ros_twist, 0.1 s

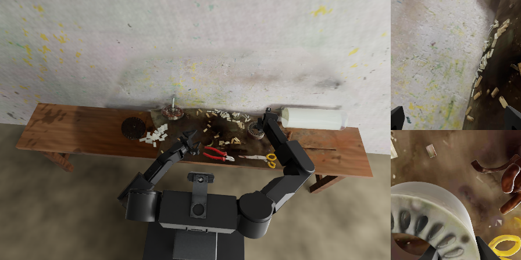R 551 -349 133, 12 -3 -99, -15 -99 1, 28. L 454 37 171, 76 -65 -11, -36 -28 -89, 85. Camera -168 5 1327, 50 3 -87, 8 -100 1

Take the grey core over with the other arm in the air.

right_twist: {linear: {x: -0.010, y: 0.079, z: 0.069}, angular: {x: 0.02, y: 0.05, z: 0.42}}
right_gripper: {position: 0.000}
left_twist: {linear: {x: 0.009, y: -0.126, z: -0.002}, angular: {x: 0.17, y: -0.17, z: -0.23}}
left_gripper: {position: 0.086}
